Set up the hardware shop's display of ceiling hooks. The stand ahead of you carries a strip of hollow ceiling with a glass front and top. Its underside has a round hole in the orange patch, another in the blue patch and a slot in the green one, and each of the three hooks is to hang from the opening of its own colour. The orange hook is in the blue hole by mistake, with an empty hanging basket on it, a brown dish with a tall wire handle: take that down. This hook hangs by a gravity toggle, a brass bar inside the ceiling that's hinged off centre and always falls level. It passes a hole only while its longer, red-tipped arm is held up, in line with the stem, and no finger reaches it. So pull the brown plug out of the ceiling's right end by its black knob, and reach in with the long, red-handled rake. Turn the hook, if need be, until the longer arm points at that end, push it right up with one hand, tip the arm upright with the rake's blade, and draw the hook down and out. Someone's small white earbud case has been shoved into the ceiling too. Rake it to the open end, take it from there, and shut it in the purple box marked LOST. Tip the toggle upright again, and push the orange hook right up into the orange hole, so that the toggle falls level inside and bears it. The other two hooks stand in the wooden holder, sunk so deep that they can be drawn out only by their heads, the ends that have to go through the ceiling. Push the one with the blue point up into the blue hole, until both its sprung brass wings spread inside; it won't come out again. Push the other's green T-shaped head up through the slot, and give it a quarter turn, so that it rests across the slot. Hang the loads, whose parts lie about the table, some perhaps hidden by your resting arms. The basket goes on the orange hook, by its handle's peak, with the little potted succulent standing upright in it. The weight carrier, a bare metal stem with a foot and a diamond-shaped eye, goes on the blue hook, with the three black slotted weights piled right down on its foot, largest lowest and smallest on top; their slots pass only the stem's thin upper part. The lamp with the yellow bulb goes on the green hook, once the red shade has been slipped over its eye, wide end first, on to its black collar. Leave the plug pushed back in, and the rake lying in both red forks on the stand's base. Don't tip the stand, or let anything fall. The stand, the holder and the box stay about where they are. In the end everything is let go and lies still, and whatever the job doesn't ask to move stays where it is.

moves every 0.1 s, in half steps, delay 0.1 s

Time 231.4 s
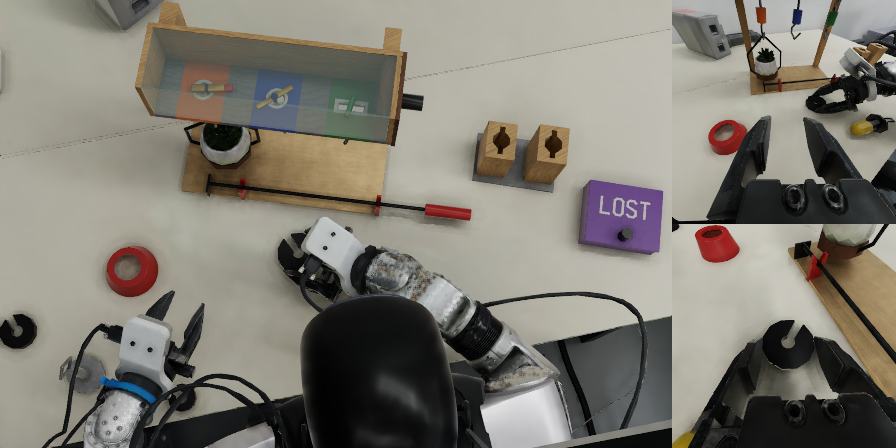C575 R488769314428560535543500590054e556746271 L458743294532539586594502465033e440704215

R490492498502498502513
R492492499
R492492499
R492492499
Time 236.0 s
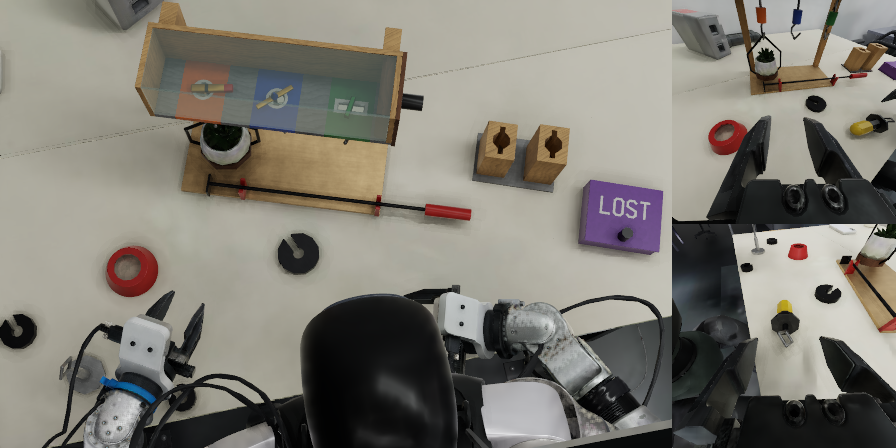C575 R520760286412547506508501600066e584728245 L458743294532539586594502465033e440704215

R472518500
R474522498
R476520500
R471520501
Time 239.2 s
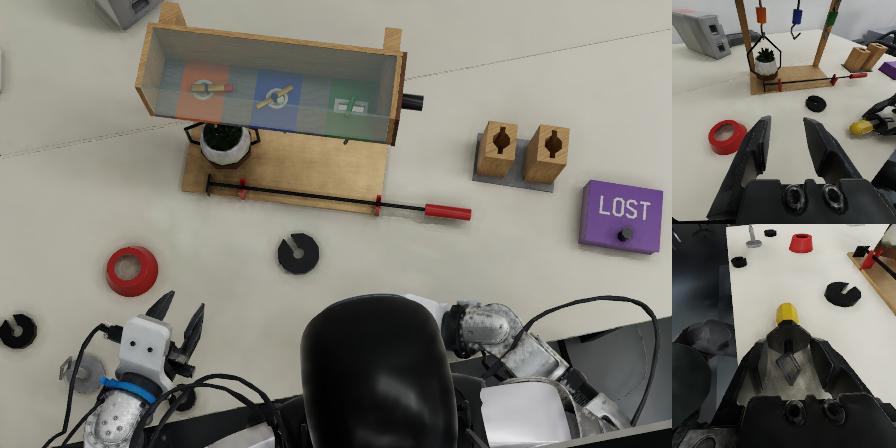C575 R509767287412548507508501600041e579736249 L458743294532539586594502465033e440704215

R496498497
R496498497
R496498497
R496498497
R496498497
R496498497
R496498497
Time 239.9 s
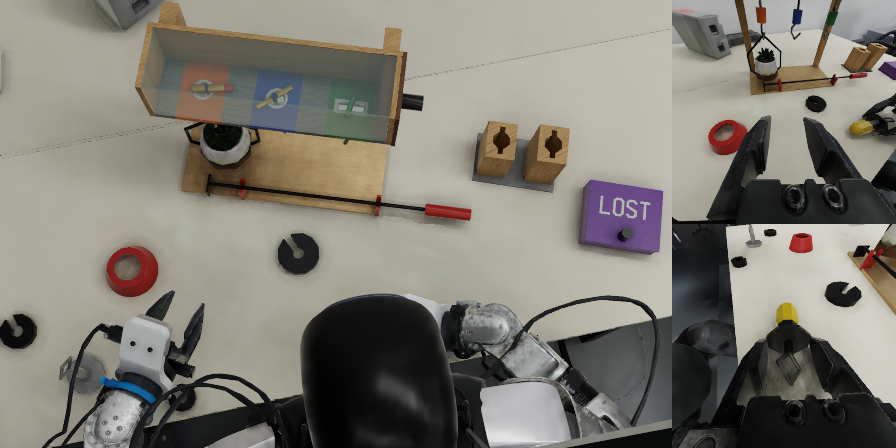C575 R509767287412548507508502600041e579736249 L458743294532539586594502465033e440704215

R496498497
hold
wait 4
R502472502
R504446503502504500490
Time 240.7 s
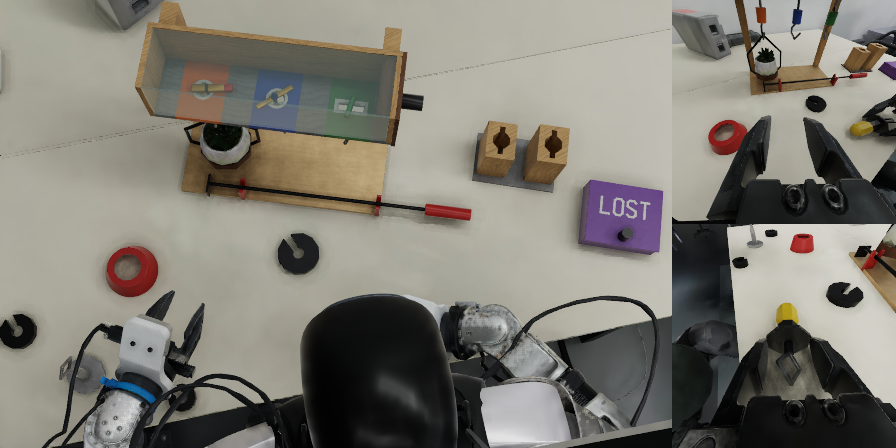C575 R509767287412548506508502600041e579736249 L458743294532539586594502465033e440704215

R520444511500518502490
R534460518500532502490
R546480528500542502490
R550488532502544502490
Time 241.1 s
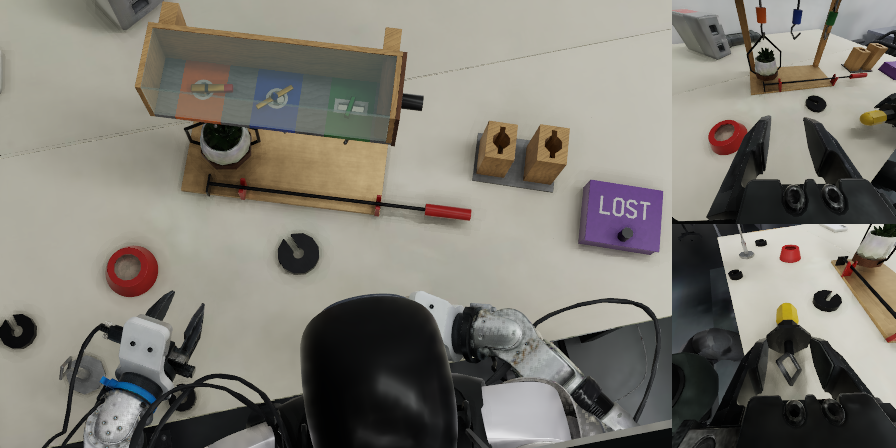C575 R513760288414548516520502598041e581732245 L458743294532539586594502465033e440704215

R549492536504544503490
R549494534504544503490
R551494533504544501490
R552496531502544500490
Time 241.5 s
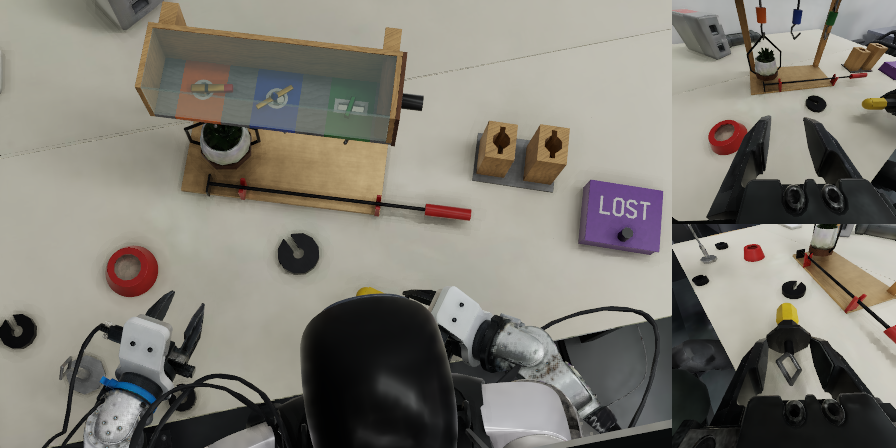C575 R521760293421548539545502589041e580729236 L458743294532539586594502465033e440704215

R552496531502542500490
R552498531502544502490
R552498529502544502490
R554500529500544502490e487492478
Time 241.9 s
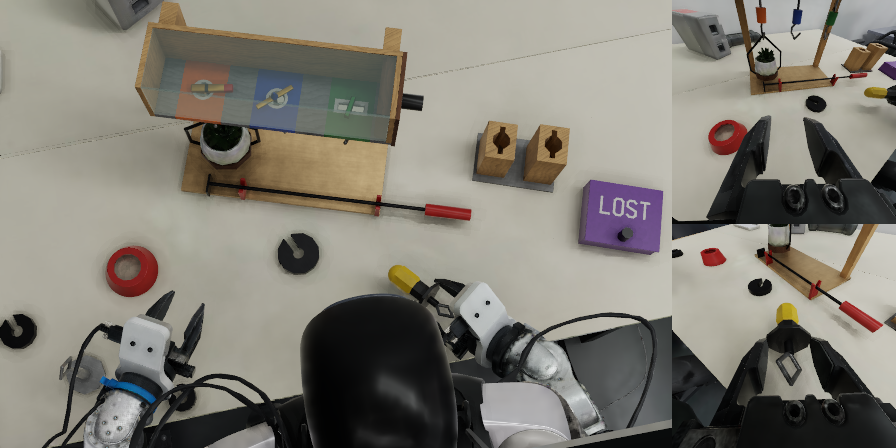C575 R530760298434548558567501574041e577728229 L458743294532539586594502465033e440704215

R554502527500544500490e491494482
R553502525500542500490
R538502516500528500490
R529508511498520500490
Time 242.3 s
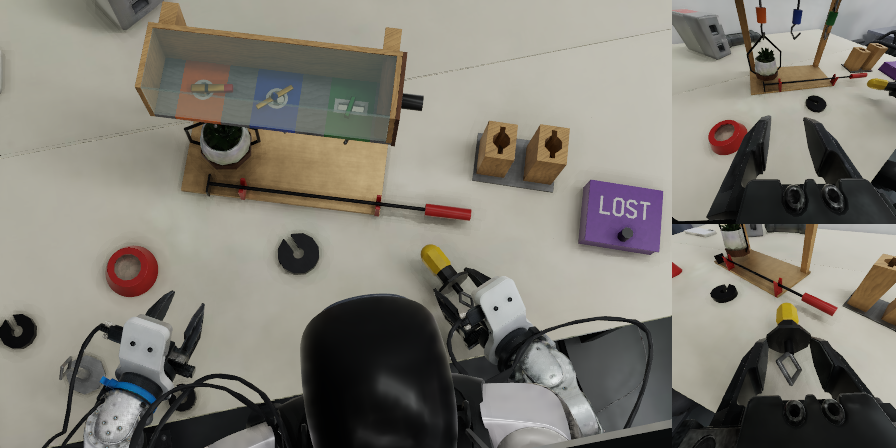C575 R538759302450547573583501556041e574727226 L458743294532539586594502465033e440704215

R525516506498518500490
R521524505496516501490
R512526502498508500490
R506524499
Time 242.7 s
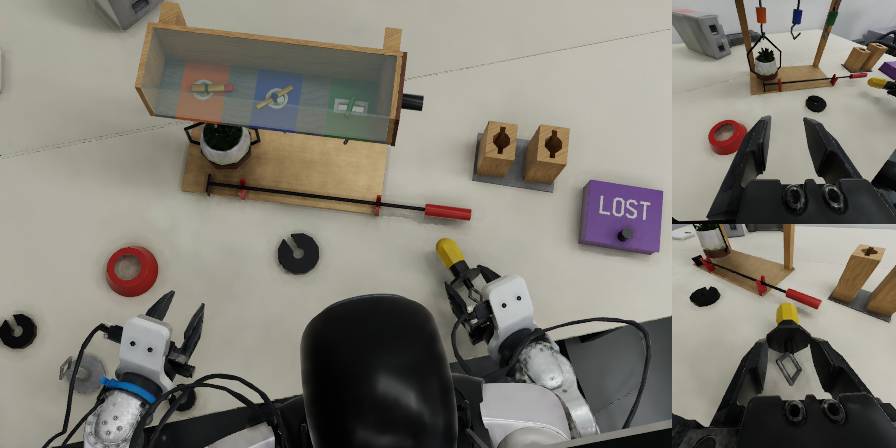C575 R542762304457547577588502548041e572728225 L458743294532539586594502465033e440704215

R504516499
R502514498
R500516498
R502520498
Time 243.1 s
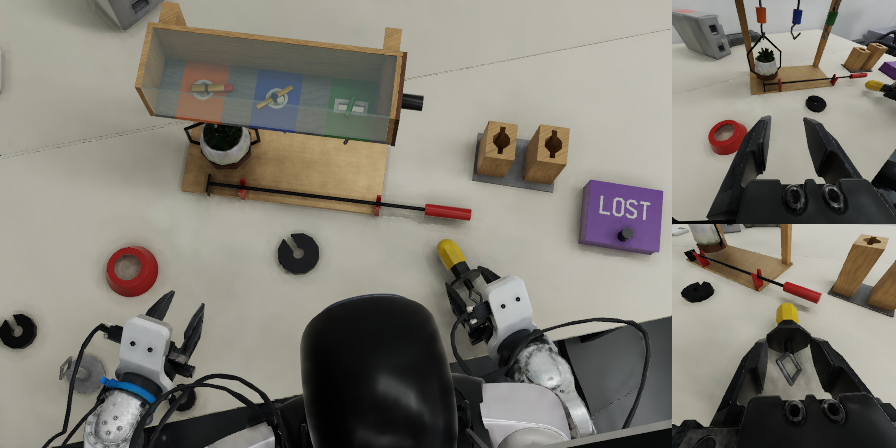C575 R542764304458547578588502547041e572729226 L458743294532539586594502465033e440704215

R502520498
R502512498
R500508498
R500504498
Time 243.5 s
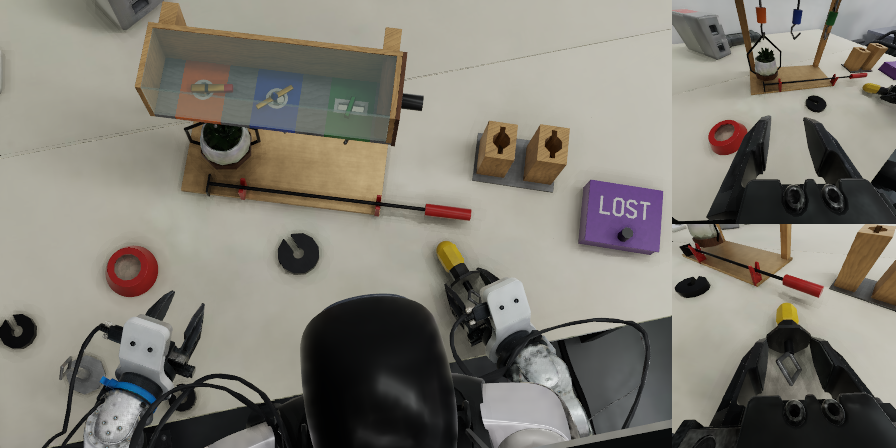C575 R542767304458547578588502547041e571730226 L458743294532539586594502465033e440704215

R500504498
hold
hold
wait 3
R500500498500500500519 L523514510498496500540
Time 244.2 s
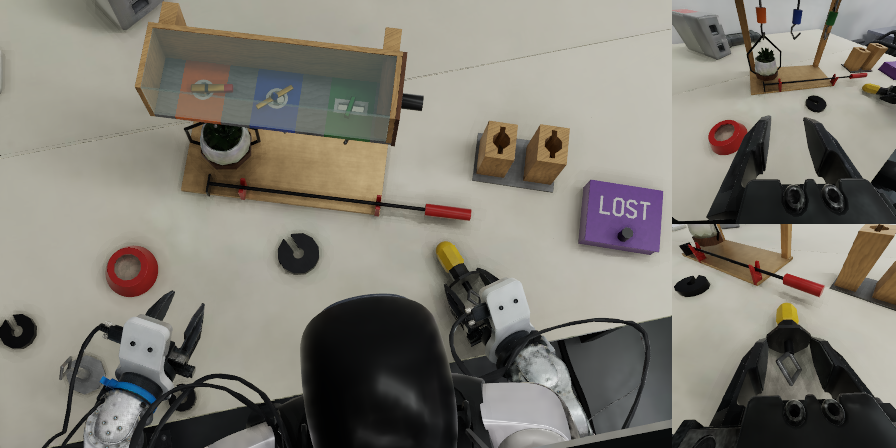C575 R542767304458547577588502547041e571730226 L458743294532539586594502465033e440705215

R500500498500500500519 L548530518498494500540
R502500498500500500516 L548530514498496500526
R502502498 L551540508494494501507
R503504496 L557544513494492501500
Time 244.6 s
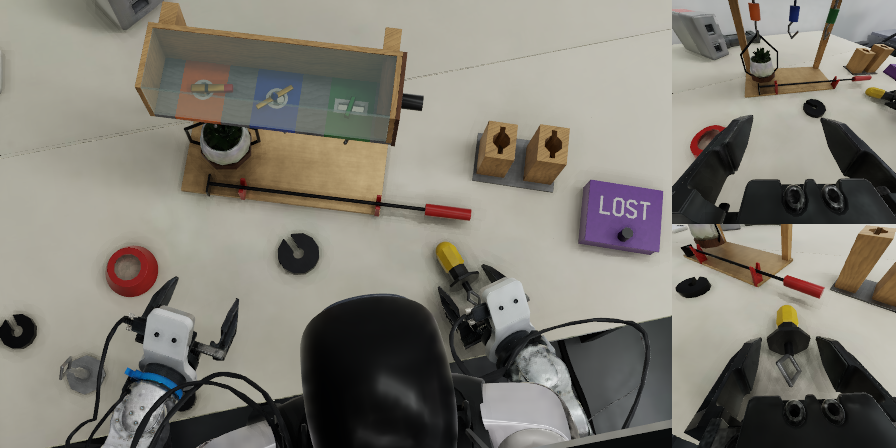C575 R542766304458547578588502547059e571730226 L463747297528539588595502468073e439710218

R503504496 L570548517494494499500
R502502498 L552542504492496499500
R508492485 L552544502490496500500
R514482474 L559544509494494501500
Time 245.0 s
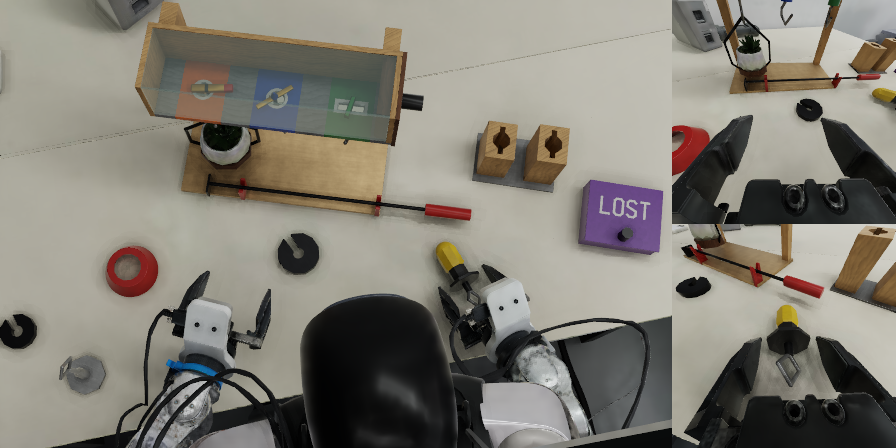C575 R542767304458547578588502547059e571730225 L472753301524540588596501473073e440721223

R517470468 L574546518496494501500
R508472485 L552538504493498503500e520550529
R512464478 L548540502491500505500e520542529
R518454466 L553538509493498503500
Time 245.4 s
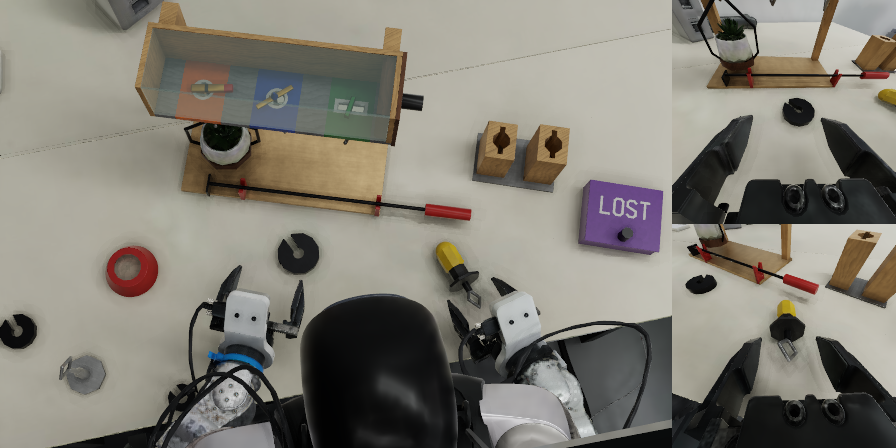C575 R545763299458548577588501547059e571724221 L481759304520541589597501478073e444733228

R520440467 L545528507
R511436483 L525518498
R505442493 L509506493
R505454493 L507500497
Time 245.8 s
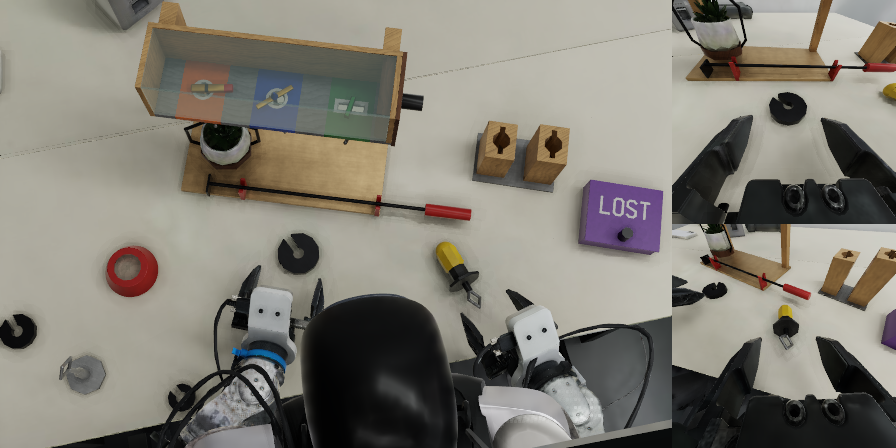C575 R548755294459548577588501547059e572715216 L486763306518543588598501479073e448738231

R503462496e514458500 L506496499
R502470498e517462505 L506496499
R502474502 L508496499
R504478503 L508496499
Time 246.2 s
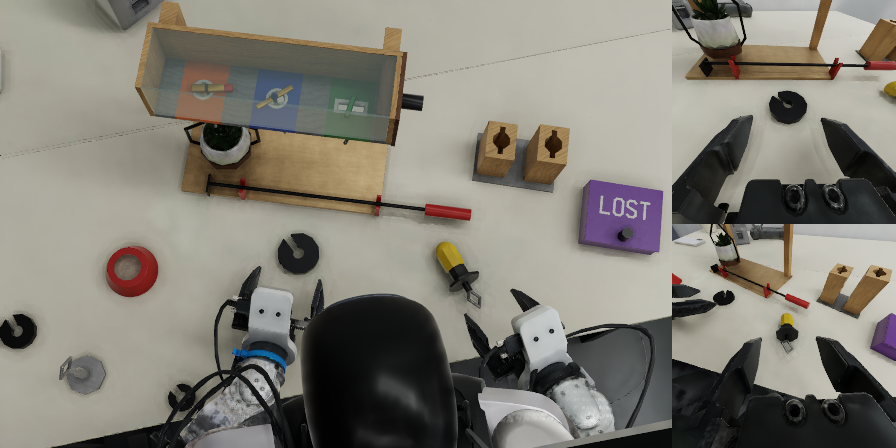C575 R548749293457547577588501548059e573708216 L486763305518544588598501479073e448738231

R502480500 L508496499
R502482498 L506496499
R502484498e515468508 L506496499
R502490498e517470511 L506496499
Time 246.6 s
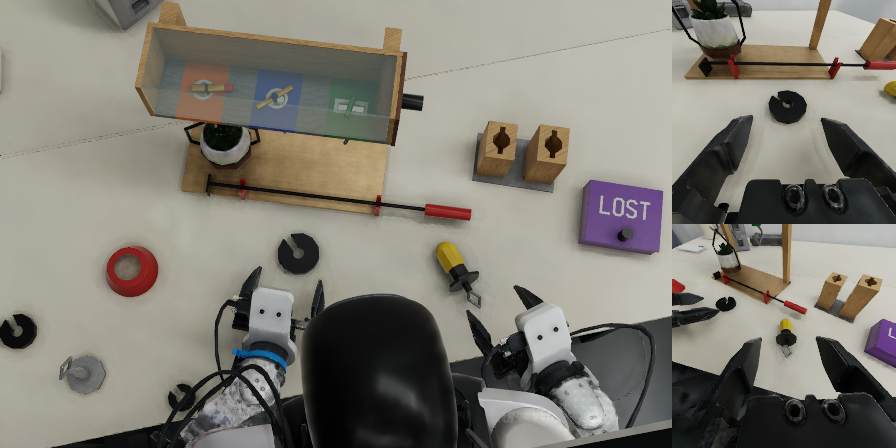C575 R548745293458547578588501548059e574706216 L487763305518544588598501479073e448738231

R502492500 L506496499
R504496503 L506496499
L506496499
L504496499
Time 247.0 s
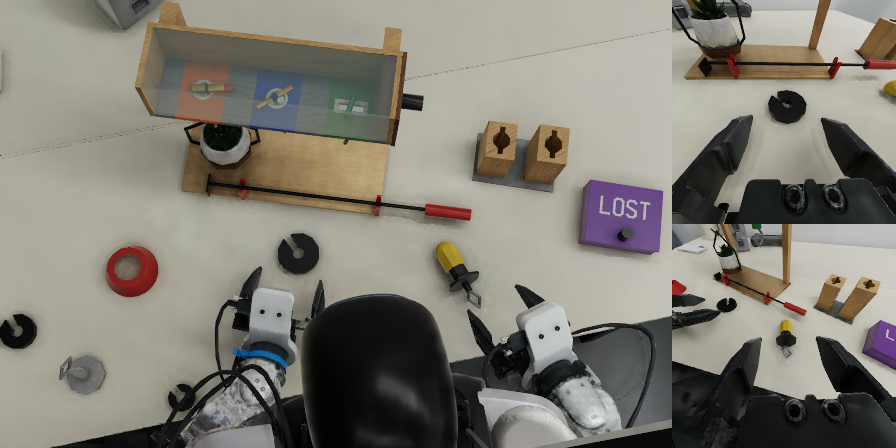C575 R548744293458547578588501548059e576703217 L487763305518544588598502479073e448738231

L504496501
L504496501
L504496501
L504496501
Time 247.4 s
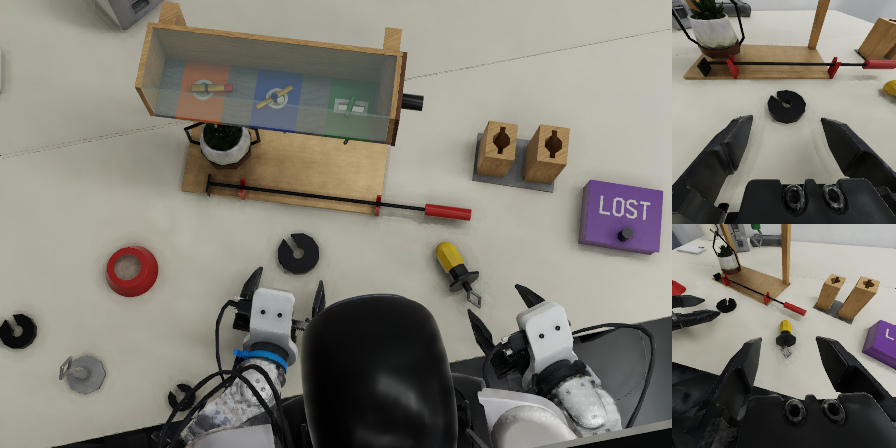C575 R548744293458547578588501547059e576703217 L487763305518544588598502479073e448738231

L504496501
L504496501
L504496501
L502496500
hold
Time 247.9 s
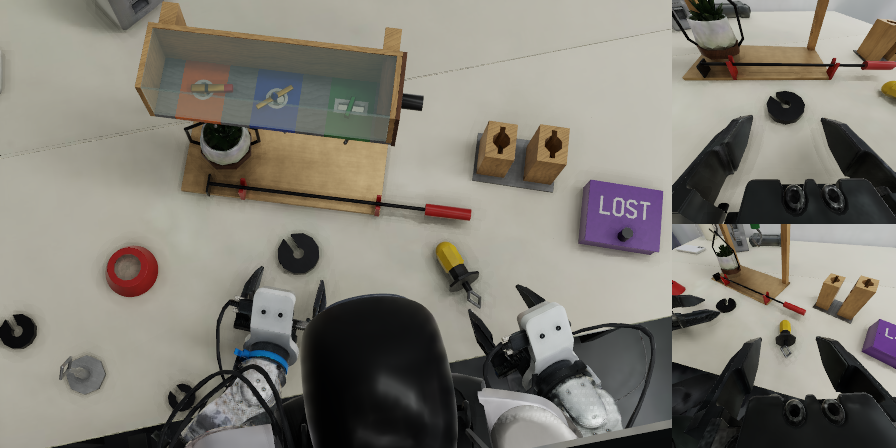C575 R548744293458547578588501547059e576702217 L487763305519544588598501479073e448739231

hold
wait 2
L502508512
L506514525
L505516521
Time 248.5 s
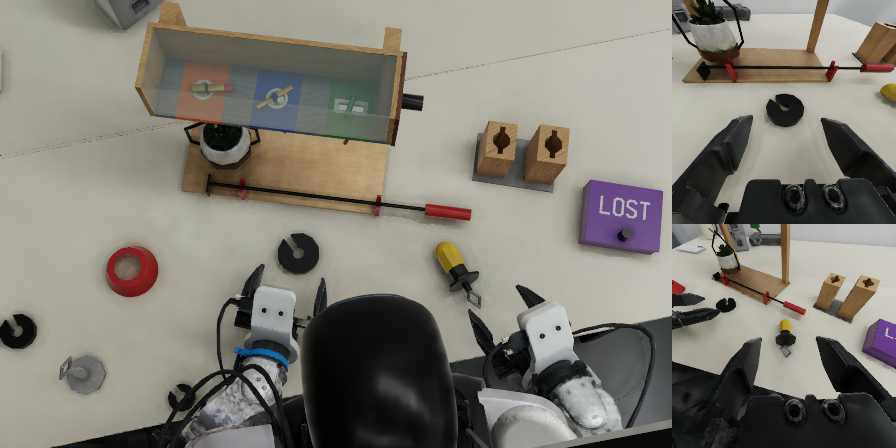C575 R548744293458547578588501547059e576702217 L487763307519542589598502479073e448739232

L505520517
L503520517
L505518519
L504516511
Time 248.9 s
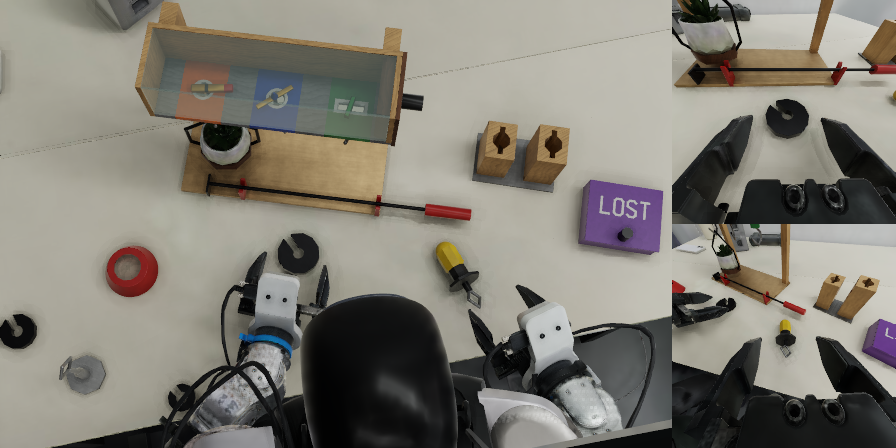C575 R548744293458547578588501547059e576702217 L488765311518542589598503479073e450742235

L504512511
L504512511
L504512513
L504512513498498498500
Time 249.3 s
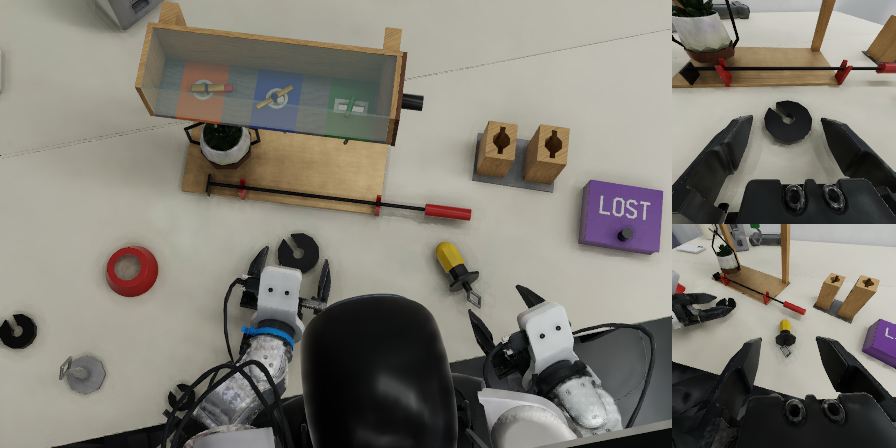C575 R548744293458547578588501547059e576702217 L489766313518542589598503479073e451743237

L504512513
L503508509
L501504504
hold
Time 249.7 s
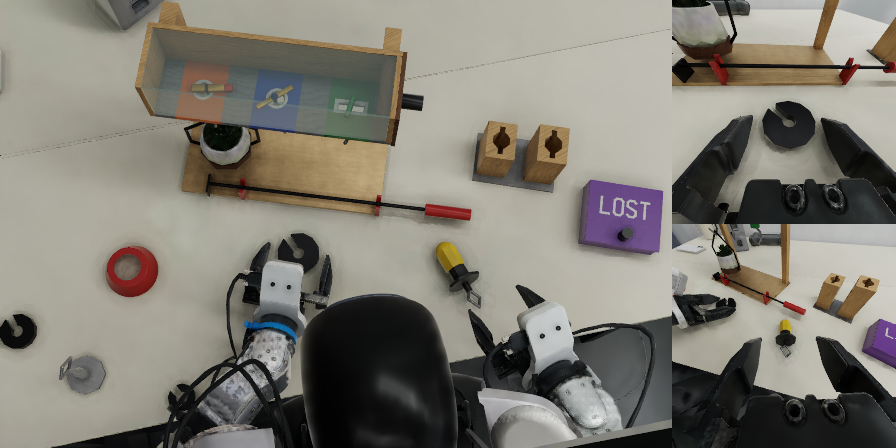C575 R548744293458547578588501547059e576702217 L489768315517543589598502480073e452744238

hold
hold
hold
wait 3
L502500500500500500460
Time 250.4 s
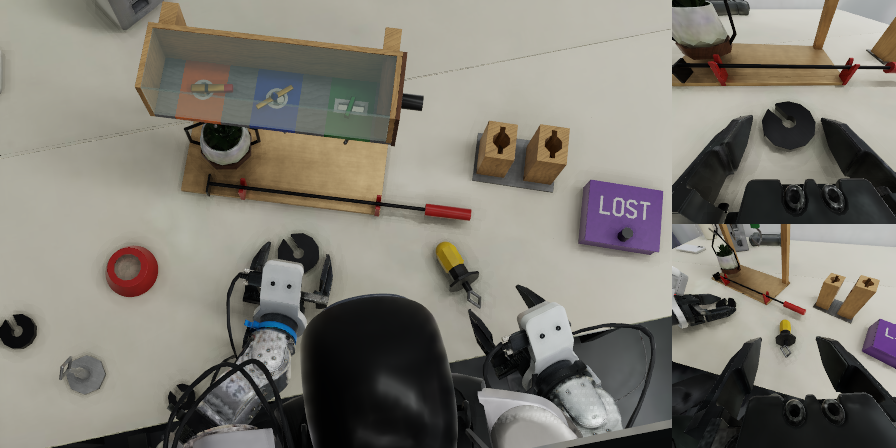C575 R548744293458547578588501547059e576702217 L489768315518543589598502480073e452744239

L502500500500500500460
L500500500500500500460
L500502500500500500460
L500502500500500500460
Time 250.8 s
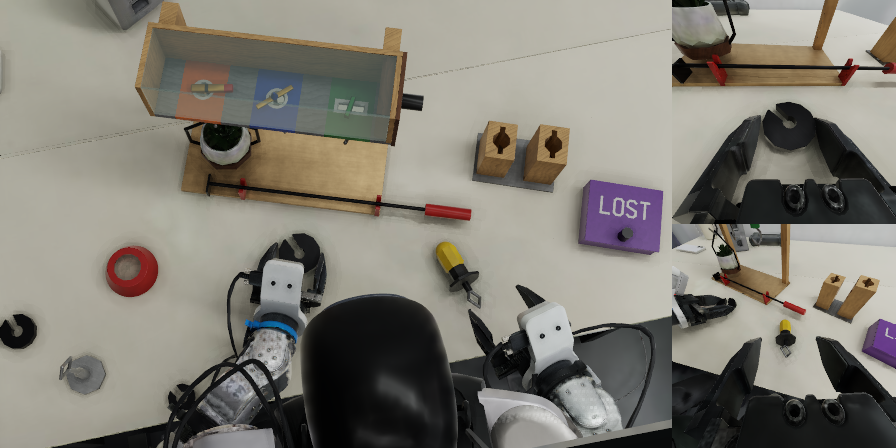C575 R548744293458547578588501547059e576702217 L489768315518543589598502480056e452744239

L500500500500500500460
hold
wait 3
L498472498
L498444498
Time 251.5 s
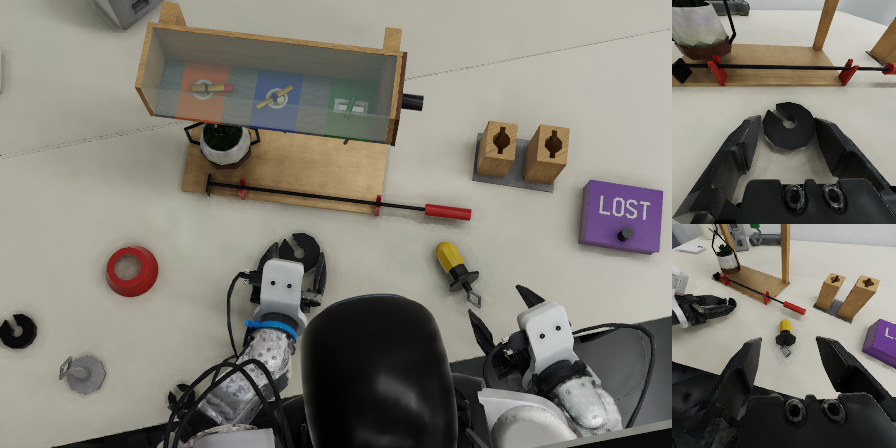C575 R548744293458547578588501547059e576702217 L489768315518543588598501480056e452744239

L474430486500488500490
L454436470500476500490
L434462457500466500490
L430476456504464499490
